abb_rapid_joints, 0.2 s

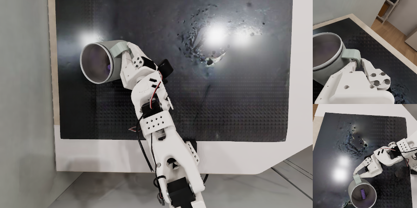R joints -22 -22 54 -5 -62, 252 95 114, 82 33 -48, 53 -76 38, 5. Camera 163 21 544, -8 6 -100, -1 -100 -6
MoveAbsJ [-21.8,-21.8,54.2,-4.5,-61.7], vmax, fine, tool0;
g_MoveTo 4.5;

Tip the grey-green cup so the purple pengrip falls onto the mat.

MoveAbsJ [-18.2,-26.2,47.7,-0.4,-41.5], vmax, fine, tool0;
g_MoveTo 0.0;
